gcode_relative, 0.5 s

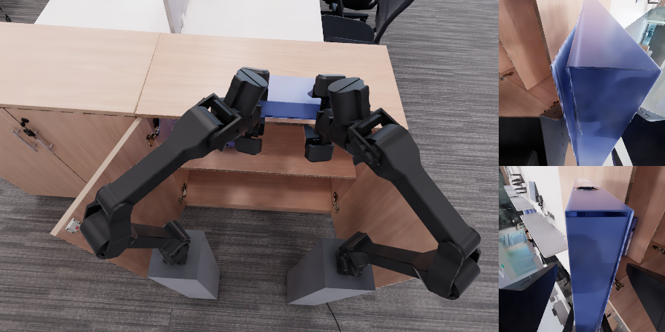R 277 -81 631, 78 31 -54, -57 -1 -82, 74. L 290 28 622, 76 -37 -54, 57 -3 82, 32. Camera -169 47 1152, 48 1 -88, 6 -100 2

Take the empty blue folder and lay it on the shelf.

T1 G91 G1 X5.8 Y2.4 Z-4.4 A0.1 B0.4 C-0.2 S59.3
T2 G91 G1 X0.0 Y0.0 Z0.0 A0.0 B0.0 C0.0 S0.0
